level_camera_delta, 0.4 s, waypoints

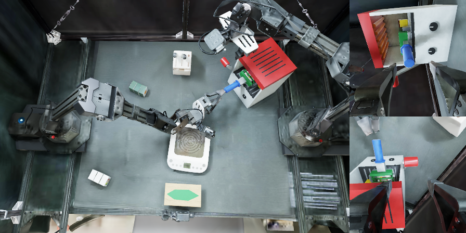R 190 747 470, -3 100 -2, -50 0 87, 56. L 168 878 360, 86 3 52, -3 100 0, 52. Camera 990, 0 95 30, 100 0 0

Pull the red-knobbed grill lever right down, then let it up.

R500500500500500500501 L497493501501500499501
